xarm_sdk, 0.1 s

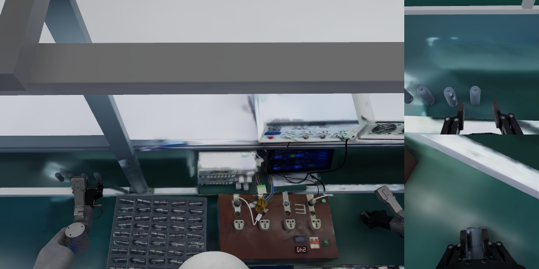R 374 -602 48, 43 29 -85, 52 -85 -3, 21. L 473 435 111, 87 9 -49, 10 -100 -1, 39. Camera 47 39 1351, 46 -1 -89, 0 -100 1
right.set_servo_cartesian([373.5, -601.8, 47.5, -178.1, -31.4, 30.6])
right.set_gripper_position(253)
left.set_servo_cartesian([473.1, 434.7, 110.9, -179.4, -60.8, 4.9])
left.set_gripper_position(466)

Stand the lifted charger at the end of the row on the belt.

right.set_servo_cartesian([373.0, -602.5, 52.9, -178.2, -31.4, 30.7])
right.set_gripper_position(95)
left.set_gripper_position(482)
